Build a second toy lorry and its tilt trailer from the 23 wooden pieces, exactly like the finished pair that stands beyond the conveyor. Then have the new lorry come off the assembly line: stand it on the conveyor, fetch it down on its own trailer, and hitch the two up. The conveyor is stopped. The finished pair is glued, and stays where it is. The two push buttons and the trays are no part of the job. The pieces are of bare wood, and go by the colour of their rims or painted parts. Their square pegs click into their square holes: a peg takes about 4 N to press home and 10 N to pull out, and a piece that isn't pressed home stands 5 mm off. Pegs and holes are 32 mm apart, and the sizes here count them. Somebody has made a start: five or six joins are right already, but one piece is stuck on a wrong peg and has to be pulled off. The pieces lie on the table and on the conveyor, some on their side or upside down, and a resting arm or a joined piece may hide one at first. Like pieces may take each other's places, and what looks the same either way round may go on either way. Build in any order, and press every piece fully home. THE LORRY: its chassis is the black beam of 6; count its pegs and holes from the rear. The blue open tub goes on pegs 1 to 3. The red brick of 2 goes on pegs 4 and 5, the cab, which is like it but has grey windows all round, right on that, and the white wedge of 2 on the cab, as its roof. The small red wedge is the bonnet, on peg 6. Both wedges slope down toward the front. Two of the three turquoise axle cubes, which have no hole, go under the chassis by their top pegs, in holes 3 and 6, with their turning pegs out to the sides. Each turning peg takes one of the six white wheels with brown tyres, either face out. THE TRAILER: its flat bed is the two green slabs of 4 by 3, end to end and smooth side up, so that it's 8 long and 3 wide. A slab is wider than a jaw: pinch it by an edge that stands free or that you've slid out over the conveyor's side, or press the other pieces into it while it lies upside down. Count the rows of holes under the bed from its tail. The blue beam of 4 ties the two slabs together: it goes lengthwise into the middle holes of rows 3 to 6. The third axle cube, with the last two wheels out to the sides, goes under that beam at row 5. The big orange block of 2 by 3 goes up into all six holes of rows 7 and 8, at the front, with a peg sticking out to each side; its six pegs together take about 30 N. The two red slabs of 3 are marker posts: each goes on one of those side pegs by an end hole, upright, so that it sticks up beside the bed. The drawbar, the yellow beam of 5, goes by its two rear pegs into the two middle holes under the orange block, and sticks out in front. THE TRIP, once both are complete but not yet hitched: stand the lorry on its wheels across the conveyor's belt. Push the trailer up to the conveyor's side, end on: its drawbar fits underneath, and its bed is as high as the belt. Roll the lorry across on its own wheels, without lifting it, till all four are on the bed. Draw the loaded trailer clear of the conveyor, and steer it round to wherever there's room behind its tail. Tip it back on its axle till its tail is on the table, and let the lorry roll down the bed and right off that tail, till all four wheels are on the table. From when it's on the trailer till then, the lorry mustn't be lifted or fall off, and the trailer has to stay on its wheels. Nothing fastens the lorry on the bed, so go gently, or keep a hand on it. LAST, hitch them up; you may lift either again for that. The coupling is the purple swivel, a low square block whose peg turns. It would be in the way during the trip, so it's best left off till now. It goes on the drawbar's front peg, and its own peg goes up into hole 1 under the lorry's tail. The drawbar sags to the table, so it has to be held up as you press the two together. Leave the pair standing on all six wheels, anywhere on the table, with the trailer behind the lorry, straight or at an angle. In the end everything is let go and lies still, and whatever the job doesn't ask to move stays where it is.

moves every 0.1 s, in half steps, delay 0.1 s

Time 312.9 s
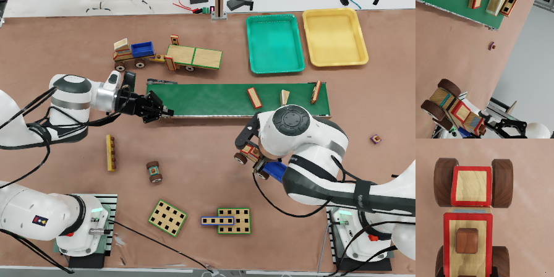C572 R540706301501600503565497576032e633585250 L463690335594533488534415540000e374584261

R581460549496584508490
R579462547496584508490
R579464547496584508490
R579468549496586508490
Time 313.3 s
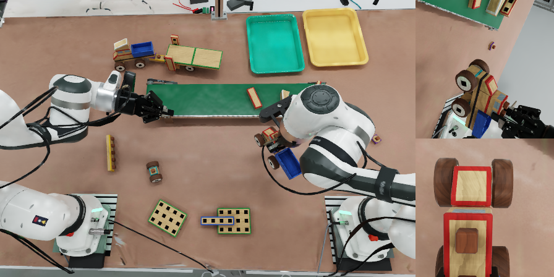C572 R555702310502600503591497541032e640586243 L463690335594533488534415540000e374584261

R579470551496586510490
R579472551496586510490
R577474553496586510490
R577476553496586510490
